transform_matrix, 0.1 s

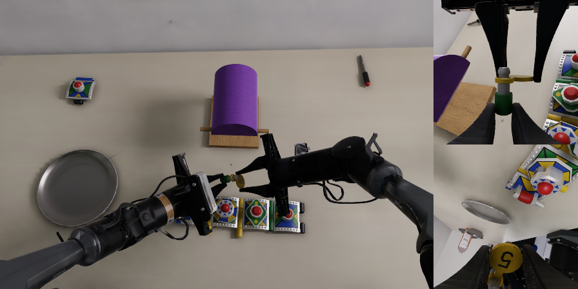R 264 -39 156, 3 81 -58, -92 -20 -33, 29. L 259 17 163, 53 -70 -47, -82 -31 -47, 14. Camera 10 -1 872, 43 3 -90, 1 -100 -3
right matrix: 0.388 -0.921 0.033 0.264 -0.547 -0.201 0.812 -0.039 -0.742 -0.333 -0.582 0.156; gripper: 0.029
left matrix: -0.186 -0.824 0.535 0.259 -0.639 -0.312 -0.703 0.017 0.746 -0.473 -0.469 0.163; gripper: 0.014

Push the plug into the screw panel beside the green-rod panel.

right matrix: 0.391 -0.920 0.032 0.264 -0.544 -0.203 0.814 -0.036 -0.743 -0.336 -0.580 0.155; gripper: 0.000
left matrix: -0.186 -0.824 0.536 0.259 -0.639 -0.313 -0.703 0.017 0.747 -0.473 -0.468 0.163; gripper: 0.000
